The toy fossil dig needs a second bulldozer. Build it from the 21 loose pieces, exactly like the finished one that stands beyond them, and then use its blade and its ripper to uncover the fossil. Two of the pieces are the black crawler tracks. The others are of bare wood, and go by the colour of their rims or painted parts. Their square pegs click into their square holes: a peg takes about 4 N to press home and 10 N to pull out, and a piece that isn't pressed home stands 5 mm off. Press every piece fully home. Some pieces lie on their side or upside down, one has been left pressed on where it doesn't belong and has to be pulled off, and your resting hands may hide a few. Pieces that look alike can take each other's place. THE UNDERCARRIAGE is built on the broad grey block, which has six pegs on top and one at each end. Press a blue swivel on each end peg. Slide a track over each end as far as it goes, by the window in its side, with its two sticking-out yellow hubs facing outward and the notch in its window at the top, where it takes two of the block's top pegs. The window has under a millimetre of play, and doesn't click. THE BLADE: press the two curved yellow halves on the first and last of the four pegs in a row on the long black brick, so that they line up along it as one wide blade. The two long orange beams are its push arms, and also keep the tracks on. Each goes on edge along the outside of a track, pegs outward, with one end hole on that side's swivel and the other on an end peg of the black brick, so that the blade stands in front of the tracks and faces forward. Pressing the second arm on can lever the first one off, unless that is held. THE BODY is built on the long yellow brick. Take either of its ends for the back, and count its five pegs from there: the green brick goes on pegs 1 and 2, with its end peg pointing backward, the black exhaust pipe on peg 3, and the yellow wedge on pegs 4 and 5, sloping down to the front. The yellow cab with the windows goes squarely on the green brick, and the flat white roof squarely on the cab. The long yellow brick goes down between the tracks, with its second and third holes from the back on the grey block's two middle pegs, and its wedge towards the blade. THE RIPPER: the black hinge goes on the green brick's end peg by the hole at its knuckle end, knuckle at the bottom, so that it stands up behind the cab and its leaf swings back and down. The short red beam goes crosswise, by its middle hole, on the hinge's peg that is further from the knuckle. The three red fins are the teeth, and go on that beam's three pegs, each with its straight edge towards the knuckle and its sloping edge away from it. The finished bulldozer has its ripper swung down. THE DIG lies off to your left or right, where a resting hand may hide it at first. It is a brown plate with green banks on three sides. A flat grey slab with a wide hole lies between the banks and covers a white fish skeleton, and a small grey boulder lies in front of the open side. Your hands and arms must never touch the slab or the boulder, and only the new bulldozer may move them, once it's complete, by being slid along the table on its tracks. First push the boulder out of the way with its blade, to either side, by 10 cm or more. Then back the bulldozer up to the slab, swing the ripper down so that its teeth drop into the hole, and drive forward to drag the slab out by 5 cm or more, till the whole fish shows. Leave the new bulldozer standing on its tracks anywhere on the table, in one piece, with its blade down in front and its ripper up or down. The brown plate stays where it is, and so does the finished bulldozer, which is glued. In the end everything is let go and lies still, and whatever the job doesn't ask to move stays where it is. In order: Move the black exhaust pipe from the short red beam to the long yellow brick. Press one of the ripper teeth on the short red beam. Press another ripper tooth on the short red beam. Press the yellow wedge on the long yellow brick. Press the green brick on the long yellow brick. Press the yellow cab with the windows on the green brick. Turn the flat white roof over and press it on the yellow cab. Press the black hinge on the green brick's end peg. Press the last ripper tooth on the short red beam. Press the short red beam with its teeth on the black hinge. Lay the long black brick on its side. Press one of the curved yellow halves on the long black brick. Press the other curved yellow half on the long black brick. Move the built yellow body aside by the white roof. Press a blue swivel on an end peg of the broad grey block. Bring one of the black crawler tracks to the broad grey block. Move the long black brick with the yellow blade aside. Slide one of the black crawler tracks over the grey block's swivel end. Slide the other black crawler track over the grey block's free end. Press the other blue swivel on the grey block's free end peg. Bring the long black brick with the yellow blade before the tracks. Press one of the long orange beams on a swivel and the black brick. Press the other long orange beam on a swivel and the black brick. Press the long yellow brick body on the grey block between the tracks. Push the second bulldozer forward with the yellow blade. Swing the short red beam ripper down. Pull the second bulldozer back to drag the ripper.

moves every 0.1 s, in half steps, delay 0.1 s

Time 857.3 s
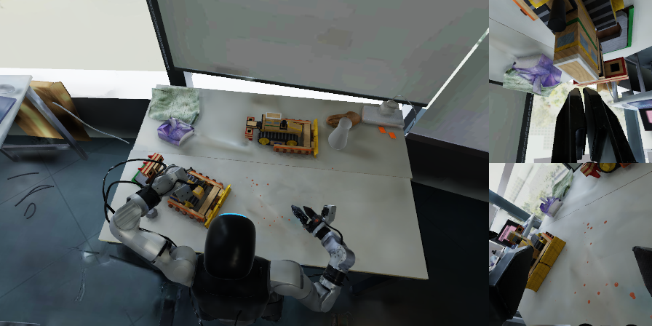C560 R548749353445517581562574526081e559747277 L434731377469578554415503448000e423683315

L436494523497546503500
L456500514497530503500
L461512508494526502500
L470518510494528500500
L467518509494528502500
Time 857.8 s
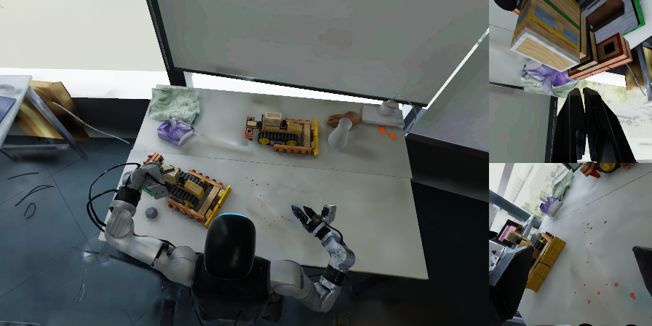C560 R548749353445517581562574526081e559747277 L422731381485580559404503472000e419686312

L479518507496522501500
L487518504498518501500
L493518504498514501500
L496516506499514503500
L496514506499512503500
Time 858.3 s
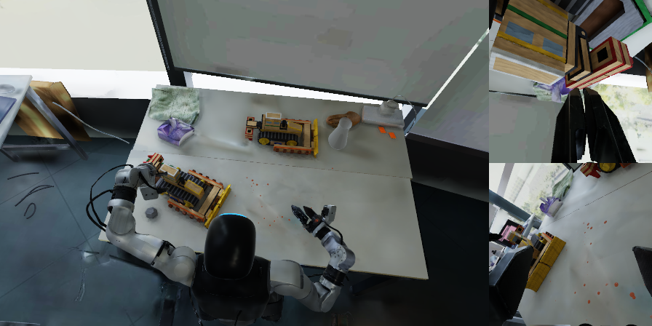C560 R548749353445517581562574526081e559747277 L419735382495581558401503487000e419687313

L496514506500512500500
L496512506500510500500
L496506506501506502500
L497500505
L499498504
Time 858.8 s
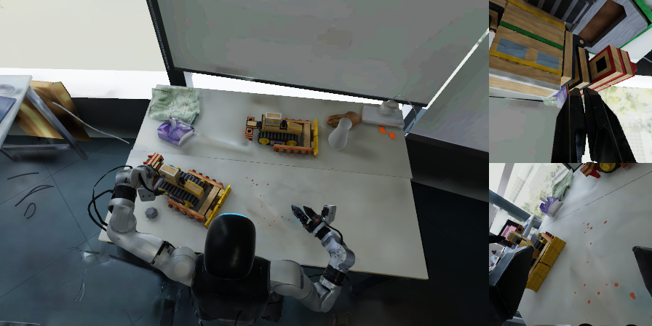C560 R548749353445517581562574526081e559747277 L418738382499582558400503494000e419688314

L501498504
L501498504
L501498504
L501498504
L501498504
L501498504
L501498504
L501498504
L501498504
L501498504
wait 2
L494508502
L485520500501498504500
L480536504
L482546508
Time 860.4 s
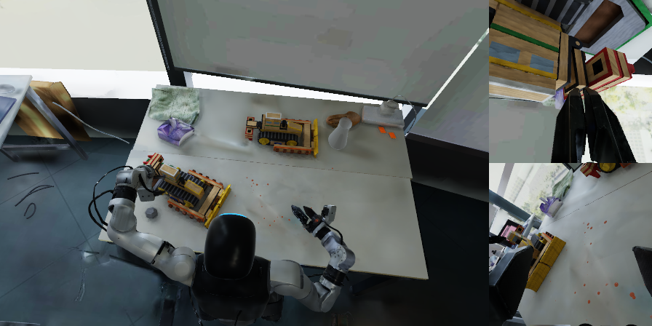C560 R548749353445517581562574526081e559747277 L416741382497581558400501494000e419689315

L481532512
L478510516
L472502517
L469506514
L467512515
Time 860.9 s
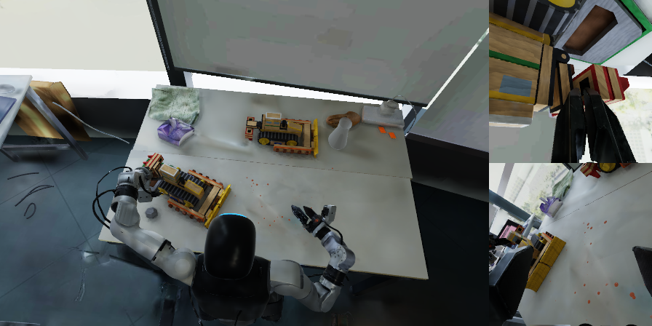C560 R548749353445517581562574526081e559747277 L413746384497582558400501494000e420691318

L465512515
L469516514
L470516512e500526515
L476520510e500526513
L480516511
